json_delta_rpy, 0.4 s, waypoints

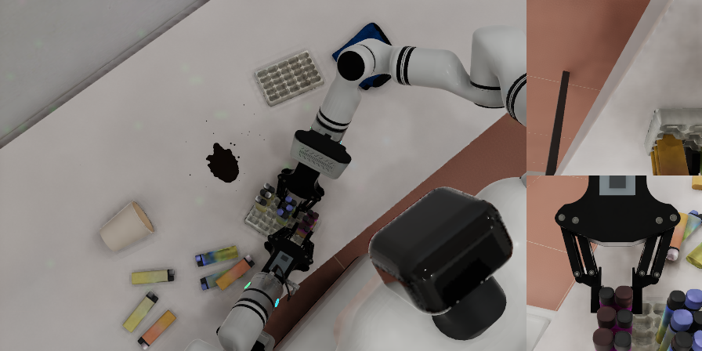R 262 -35 20, -16 63 -76, 97 25 0, 26. L 207 -5 60, 20 -79 -58, 97 25 0, 21. Camera 117 178 1203, 18 -18 -97, -70 -71 0

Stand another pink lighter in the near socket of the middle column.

{"right": {"position": {"x": 0.2, "y": -0.1, "z": 0.3}, "grip": 0.43}, "left": {"position": {"x": 0.6, "y": -0.7, "z": -0.6}, "rotation": {"roll": 0.0, "pitch": 0.4, "yaw": 0.2}, "grip": 0.00}}
